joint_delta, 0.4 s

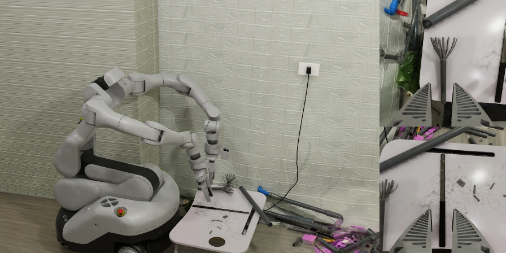R joints 31 -5 -114 -82 150 -5 -61, 509 94 72, 32 3 -95, 9 -100 0, 50. L joints -38 53 116 -89 -154 40 56, 468 272 78, -2 5 -100, 13 -99 -5, 51. Camera 1166 -2169 1462, -30 87 -38, 95 32 0

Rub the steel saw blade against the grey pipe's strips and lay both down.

R551488498460539506489506 L436513525467467504521505
